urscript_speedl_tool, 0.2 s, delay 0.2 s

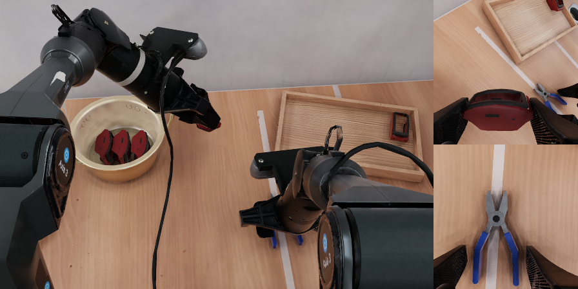R 110 695 372, -7 97 23, 99 4 13, 64. L -28 577 503, 61 79 11, 65 -41 -64, 62. Camera 713, 0 79 61, 100 0 0

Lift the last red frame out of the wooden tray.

speedl(in_tool([0.046, 0.030, -0.080, -0.01, 0.00, 0.05]), a=5) # right
rq_move(87) # right
speedl(in_tool([-0.015, -0.025, -0.024, 0.10, -0.08, 0.28]), a=5) # left
rq_move(115) # left
